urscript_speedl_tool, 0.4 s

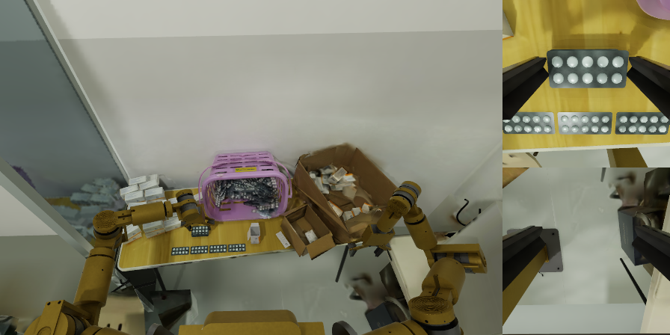R 454 1101 449, 0 100 -2, 100 0 0, 91. L -265 1200 625, -2 99 15, 100 1 6, 83. Camera 1234, -1 76 65, 100 1 0

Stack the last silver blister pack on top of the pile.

speedl(in_tool([0.000, 0.000, 0.000, 0.00, 0.00, 0.00]), a=5) # right
rq_move(0) # right
speedl(in_tool([0.000, -0.003, 0.012, 0.00, 0.00, 0.00]), a=5) # left
rq_move(35) # left
